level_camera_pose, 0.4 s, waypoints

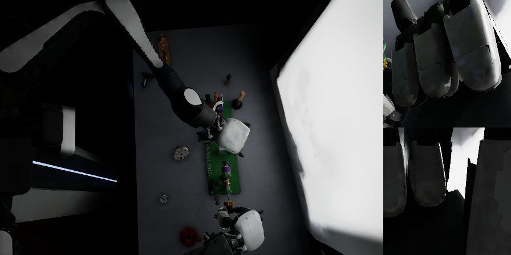R 123 753 -45, -16 70 70, -98 -16 -7, 17, tips 34 94 68, 35 49 73, 22 72 5, 35 72 -11, 50 70 -24. L 99 736 167, -25 86 -45, 92 6 -40, 89, tips 29 -131 75, 34 -14 79, 19 -71 12, 34 -70 -2, 41 -78 -26. Camera 866, 0 96 29, 100 0 0
R531688239484570570402484493017t500500500i500500500m500500500r500500500l500500500 L525684292475586455592506460089t500500500i500500500m500500500r500500500l500500500

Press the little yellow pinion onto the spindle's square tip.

R531688240484570570401484494000 L525684292475586455592506460094
